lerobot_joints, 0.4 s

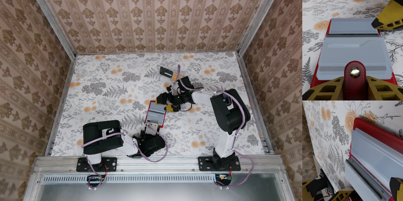R joints 24 107 57 -10 -48 37, 303 -33 56, -1 81 -59, 1 -59 -81, 85. L joints -78 106 30 29 -56 -40, 199 18 18, 89 -20 -42, -23 -97 -3, 21. Camera -166 -1 954, 49 3 -87, 0 -100 -3
{"right_j1.pos": 24.3, "right_j2.pos": 106.8, "right_j3.pos": 56.8, "right_j4.pos": -10.5, "right_j5.pos": -47.9, "right_j6.pos": 36.9, "right_grip.pos": 91, "left_j1.pos": -78.2, "left_j2.pos": 106.1, "left_j3.pos": 29.7, "left_j4.pos": 28.9, "left_j5.pos": -55.8, "left_j6.pos": -40.3, "left_grip.pos": 22}

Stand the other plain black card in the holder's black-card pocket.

{"right_j1.pos": 25.0, "right_j2.pos": 107.5, "right_j3.pos": 60.4, "right_j4.pos": -17.4, "right_j5.pos": -44.0, "right_j6.pos": 35.9, "right_grip.pos": 100, "left_j1.pos": -78.2, "left_j2.pos": 106.1, "left_j3.pos": 29.7, "left_j4.pos": 28.9, "left_j5.pos": -55.8, "left_j6.pos": -40.3, "left_grip.pos": 0}
